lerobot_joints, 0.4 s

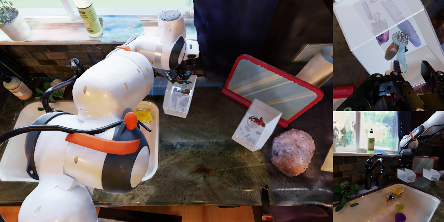R joints 0 33 -13 -87 1 126 27, 716 -153 143, 8 -13 -99, 62 79 -5, 37. Camera 165 -171 850, 47 7 -88, 13 -99 -1
{"j1.pos": 0.1, "j2.pos": 33.4, "j3.pos": -13.0, "j4.pos": -87.1, "j5.pos": 0.5, "j6.pos": 126.4, "j7.pos": 27.0, "grip.pos": 42}

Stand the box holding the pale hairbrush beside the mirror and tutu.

{"j1.pos": -0.7, "j2.pos": 32.2, "j3.pos": -9.0, "j4.pos": -87.3, "j5.pos": -1.0, "j6.pos": 121.5, "j7.pos": 9.9, "grip.pos": 42}
